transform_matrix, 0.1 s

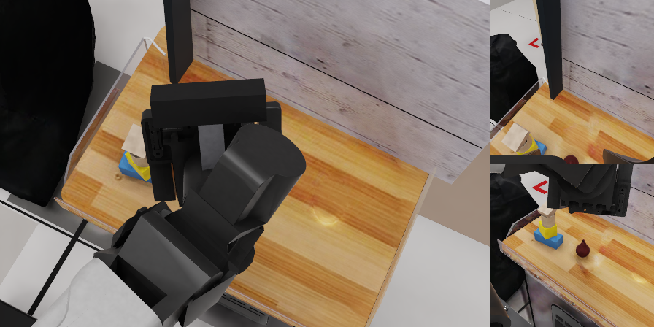R 272 11 141, 73 42 -53, 50 -86 0, 73. Camera 56 -129 791, 31 16 -94, 44 -90 0
matrix: 0.457 0.502 0.734 0.272 0.269 -0.865 0.424 0.011 0.848 0.003 -0.530 0.141; gripper: 0.073

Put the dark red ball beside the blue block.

matrix: 0.445 0.503 0.741 0.275 0.271 -0.864 0.424 0.010 0.854 0.012 -0.521 0.174
